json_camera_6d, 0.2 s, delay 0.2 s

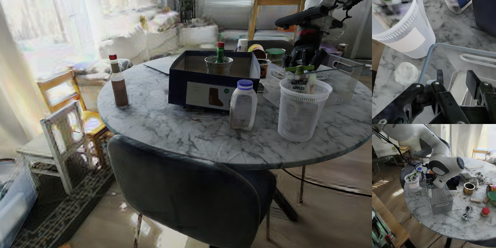R 332 -132 717, -35 93 -10, -49 -9 87, 37. Camera 358, -3 -86 -51
{"arm": {"position": [0.332, -0.132, 0.717], "rotation": [-0.799, -0.350, -0.489, -0.492, -0.087, 0.866], "gripper": 0.037}}

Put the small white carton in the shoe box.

{"arm": {"position": [0.331, -0.103, 0.743], "rotation": [-0.794, -0.341, -0.504, -0.500, -0.106, 0.860], "gripper": 0.037}}
